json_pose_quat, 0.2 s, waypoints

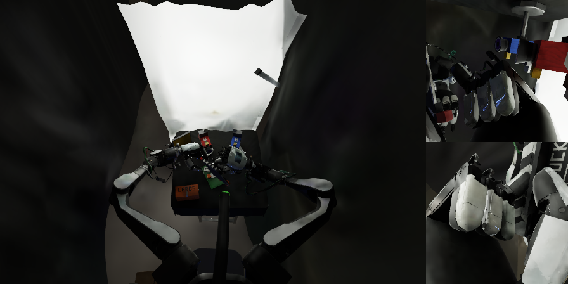R 358 22 237, -30 85 -42, -26 -50 -83, 5, tips 34 84 62, 34 55 67, 21 72 4, 37 72 -9, 51 70 -22. L 408 83 146, -70 -70 -13, 69 -71 13, 32, tips 27 -102 82, 27 -43 84, 14 -73 20, 29 -74 7, 44 -78 -6. Camera -118 18 1182, 54 2 -84, 1 -100 -1
{"right": {"position": [0.358, 0.022, 0.237], "rotation": [0.500, -0.842, 0.034, 0.200], "gripper": 0.005, "thumb": [0.034, 0.084, 0.062], "index": [0.034, 0.055, 0.067], "middle": [0.021, 0.072, 0.004], "ring": [0.037, 0.072, -0.009], "little": [0.051, 0.070, -0.022]}, "left": {"position": [0.408, 0.083, 0.146], "rotation": [0.293, 0.712, 0.244, -0.591], "gripper": 0.032, "thumb": [0.027, -0.102, 0.082], "index": [0.027, -0.043, 0.084], "middle": [0.014, -0.073, 0.020], "ring": [0.029, -0.074, 0.007], "little": [0.044, -0.078, -0.006]}}

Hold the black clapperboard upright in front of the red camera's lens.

{"right": {"position": [0.358, 0.025, 0.239], "rotation": [0.506, -0.836, 0.031, 0.211], "gripper": 0.000, "middle": [0.020, 0.072, 0.004]}, "left": {"position": [0.408, 0.083, 0.145], "gripper": 0.038, "thumb": [0.027, -0.101, 0.082], "index": [0.027, -0.044, 0.084]}}
